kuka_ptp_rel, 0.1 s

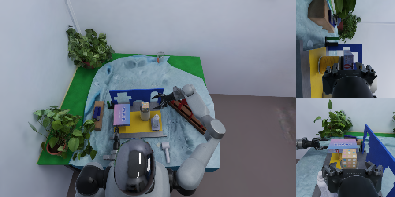R joints 5 56 -48 54 46 1 -76, 582 -65 235, -8 87 -49, 100 9 0, 91. L joints 103 -73 -12 -108 -105 -28 24, 419 201 140, 100 8 2, -2 2 100, 54. Camera -132 -40 1397, 55 1 -84, 2 -100 1

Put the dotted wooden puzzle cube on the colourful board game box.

R: PTP_REL {A1 2.50, A2 -0.22, A3 -2.36, A4 2.07, A5 -0.51, A6 -2.41, A7 1.13}
R: GRIP(90.3)
L: PTP_REL {A1 1.24, A2 -0.02, A3 0.05, A4 -0.31, A5 0.05, A6 -0.08, A7 0.93}
L: GRIP(54.9)
